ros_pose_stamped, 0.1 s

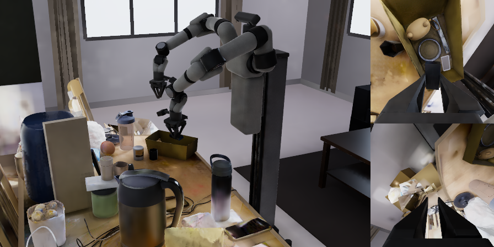R 306 -384 212, 0 1 -100, 66 75 1, 21. L 319 -60 109, -8 -16 -98, -88 -46 14, 30. Camera 913 1703 845, -32 -88 -34, -94 34 0
right_pose: {position: {x: 0.3056, y: -0.3839, z: 0.2117}, orientation: {x: 0.352, y: 0.936, z: 0.005, w: 0.000}}
right_gripper: {position: 0.0213}
left_pose: {position: {x: 0.3188, y: -0.0596, z: 0.1090}, orientation: {x: 0.853, y: -0.514, z: 0.009, w: 0.089}}
left_gripper: {position: 0.0303}

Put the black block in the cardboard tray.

right_pose: {position: {x: 0.3054, y: -0.3837, z: 0.2116}, orientation: {x: 0.352, y: 0.936, z: 0.005, w: -0.001}}
right_gripper: {position: 0.0211}
left_pose: {position: {x: 0.2956, y: -0.0728, z: 0.0969}, orientation: {x: 0.866, y: -0.488, z: 0.005, w: 0.106}}
left_gripper: {position: 0.0006}
